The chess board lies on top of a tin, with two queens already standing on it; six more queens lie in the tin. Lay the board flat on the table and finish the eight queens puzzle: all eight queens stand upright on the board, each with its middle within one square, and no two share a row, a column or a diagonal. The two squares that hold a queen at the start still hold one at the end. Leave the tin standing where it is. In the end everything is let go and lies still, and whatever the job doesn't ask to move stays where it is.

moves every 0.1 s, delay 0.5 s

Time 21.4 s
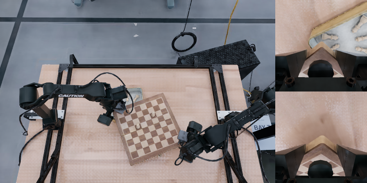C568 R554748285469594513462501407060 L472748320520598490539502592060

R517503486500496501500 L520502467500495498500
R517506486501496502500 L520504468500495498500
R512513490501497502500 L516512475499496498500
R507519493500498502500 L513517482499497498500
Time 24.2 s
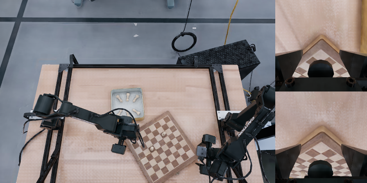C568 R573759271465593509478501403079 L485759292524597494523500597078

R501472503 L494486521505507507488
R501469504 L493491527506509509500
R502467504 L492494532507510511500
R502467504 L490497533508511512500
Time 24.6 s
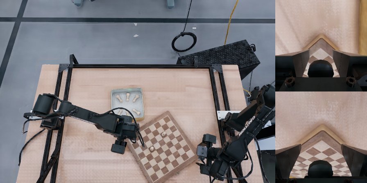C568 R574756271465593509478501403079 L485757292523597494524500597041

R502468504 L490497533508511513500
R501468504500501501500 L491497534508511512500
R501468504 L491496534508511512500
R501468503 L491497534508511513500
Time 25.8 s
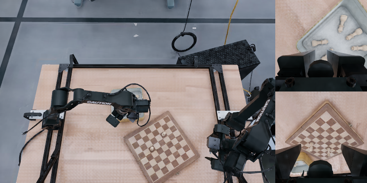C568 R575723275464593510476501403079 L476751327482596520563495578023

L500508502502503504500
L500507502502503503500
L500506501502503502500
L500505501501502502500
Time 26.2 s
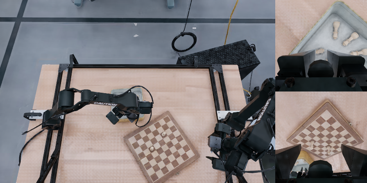C568 R575721276464593510476501403079 L475754332473592530572498570023

L500505500501502502500
L500504500
L499505501501501502500
L500505501501501502500
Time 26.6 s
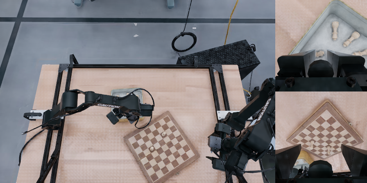C568 R575721276464593510476501403079 L475757332470589534575500566023

L500503500
hold
hold
hold
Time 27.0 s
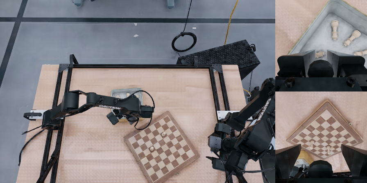C568 R575721276464593509476501403079 L475759333469588536577500564023

hold
L500500508
L500500517
L500500524
L500500526
L501500523
L501501518
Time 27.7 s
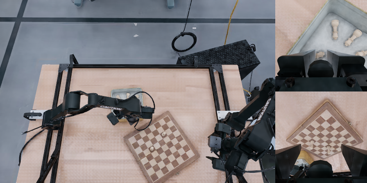C568 R575721276464593509476501403079 L475760333468587537577501563023

L501506511
L500511506
L500512502
L500511501
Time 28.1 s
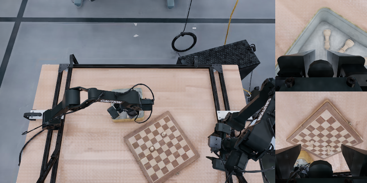C568 R575721276464593509476501403079 L475760342468587537577501564023

L500508500
L500505500
L501502500500500500485
L500501500500500500485
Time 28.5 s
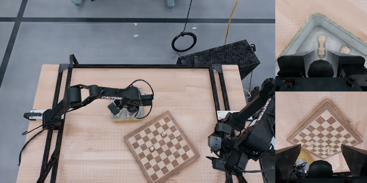C568 R575721276464593509476501403079 L475763346469588537577501564023

L500500500500500500491
L500500500500500500495
L500500500500500500495
L500500500500500500495
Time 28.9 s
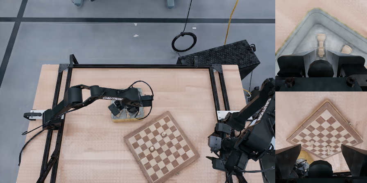C568 R575721276464593509476501403079 L475765346469588537577501563020

L500493500
L500486500
L502473498499500499490
L505463497498500498490
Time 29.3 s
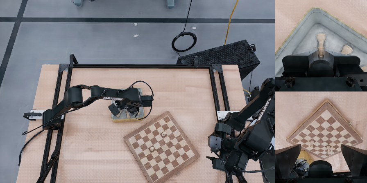C568 R575721276464593509476501403079 L475766346469587537577501563013

L509463495495500496504
L512467493494500494500
L517475489492500492500
L521480487490500492490
L526487485488500490490
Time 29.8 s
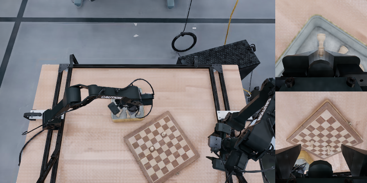C568 R575721276464593509476501403079 L476758346469588536577501564013

L529493484486499488504
L531497483485499487500
L532499482485500487500
L533500481485500487490
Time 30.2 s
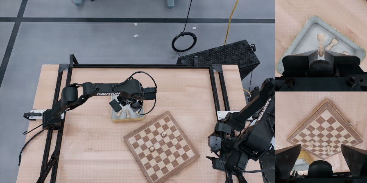C568 R575721276464593509476501403079 L482746343477593528577500564013

L533501481485500487490
L533500481485500487504
L532499481485500487500
L533498482485500486490
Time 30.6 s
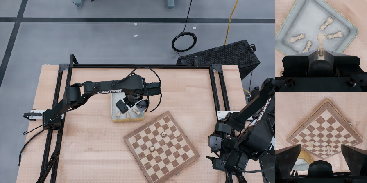C568 R575721276464593509476501403079 L493744336492599509576500565013

L533499481485500487490
L533499482485499487504
L532499482485499487500
L530499483485500487490
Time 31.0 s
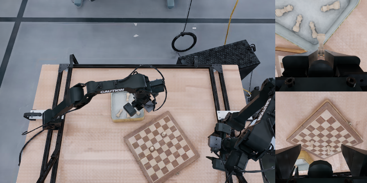C568 R575721276464593509476501403079 L506744328510599488576500565013

L528499483486500487490
L523502487486500487504
L519505490485500487500
L512508493484500487490
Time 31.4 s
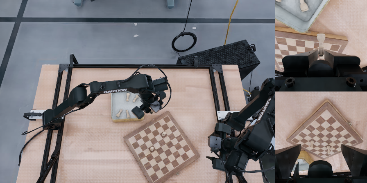C568 R575721276464593509476501403079 L519744321528591469575500566013

L508508495485500486490
L504509497486500488504
L502508498488500490500
L500507500491500493490
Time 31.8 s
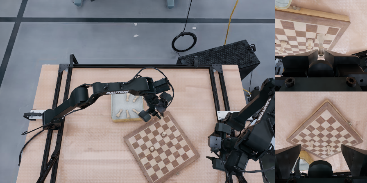C568 R575721276464593509476501403079 L530745315544576452574499567013

L500506500494500495490
L500505500496500496504
L500506499496500497500
L500505500497500498490
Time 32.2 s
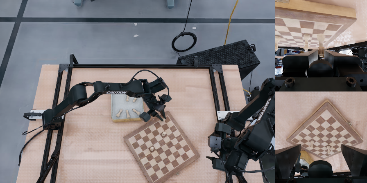C568 R575721276464593509476501403079 L533749313556556439574500567013

L500505500498500498490
L500505501499500499504
L500506499
L500503500500500500490
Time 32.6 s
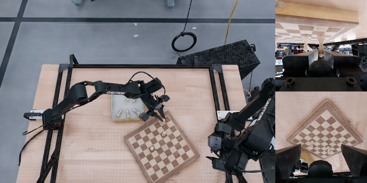C568 R575721276464593509476501403079 L533751313560547435574500568013

hold
L500501500500500500504
hold
hold
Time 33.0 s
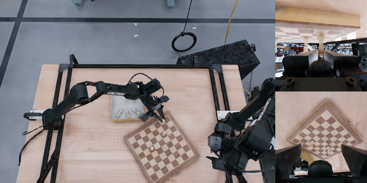C568 R575721276464593509476501403079 L533753313561544434574500568013

L500500500500500500514
L500499500500500500512
L499496500501500501509
L498491501502501501500
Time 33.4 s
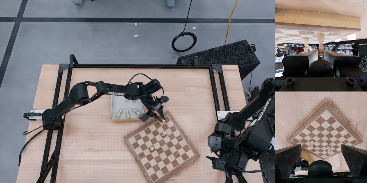C568 R575721276464593509476501403079 L533753313561544434574500568013

L493487505508503502500
L487487507513505504500
L480493510516507505500
L476498512517507506500
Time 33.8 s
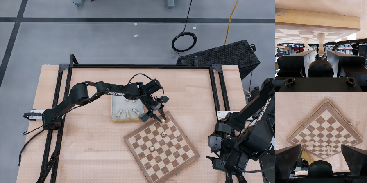C568 R575721276464593509476501403079 L533753313561544434574501568024

L473503514518507506500
L472504515519507506500
L472505515519508506500
L472505516518508507500
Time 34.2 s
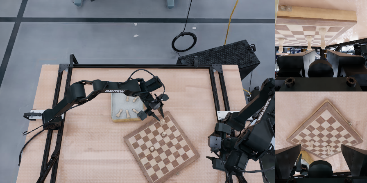C568 R575721276464593509476501403079 L529749315555554436577496563024

L472505515518508507500
L471504515518508506500
L471505515519508506500
L472505516518507506500
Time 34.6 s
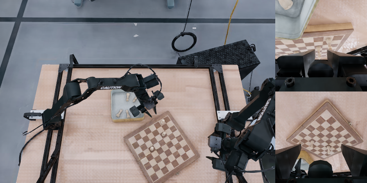C568 R575721276464593509476501403079 L518749320543573447584488552024

L472505515518507506500
L472504515518508506500
L472504515519508507500
L473504515518508506500
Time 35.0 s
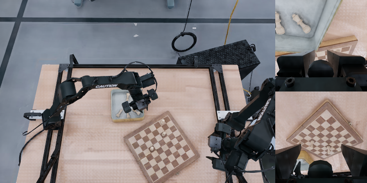C568 R575721276464593509476501403079 L507751327531588463591484538024

L476504514517507506500
L479505511516507506500
L485506509517507505500
L489508507517507505500
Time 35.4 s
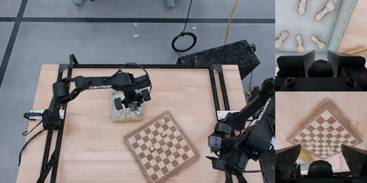C568 R575721276464593509476501403079 L496752333520597483596484524024

L494508505516507505500
L496508503515507505500
L498508502512505505500
L500507501510504503500
